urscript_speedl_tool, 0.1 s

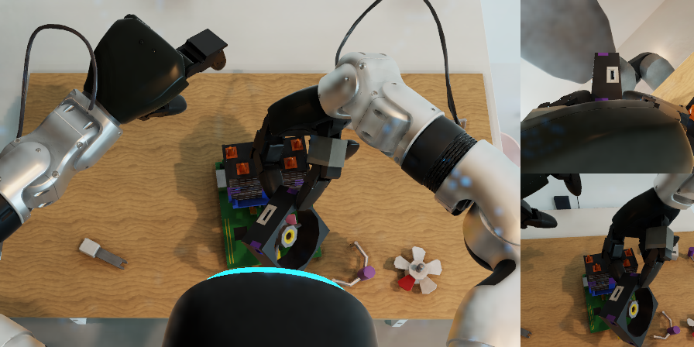R 27 666 249, -25 42 -88, -70 55 46, 30, tips -31 65 135, -30 102 127, -56 40 57. L -72 614 359, 41 83 38, 68 -56 48, 47, tips 5 56 133, 7 111 136, 43 42 57. Camera 859, -1 92 38, 100 1 0

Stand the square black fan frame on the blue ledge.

speedl(in_tool([0.000, 0.000, 0.000, 0.00, 0.00, 0.00]), a=5) # right
rq_move(255) # right
set_thumb([0.000, 0.000, 0.000]) # right
set_index([0.000, 0.000, 0.000]) # right
set_middle([0.000, 0.000, 0.000]) # right
speedl(in_tool([-0.155, 0.001, -0.021, 0.19, 0.07, 0.25]), a=5) # left
rq_move(159) # left
set_thumb([0.000, 0.000, 0.000]) # left
set_index([0.000, 0.000, 0.000]) # left
set_middle([0.000, 0.000, 0.000]) # left
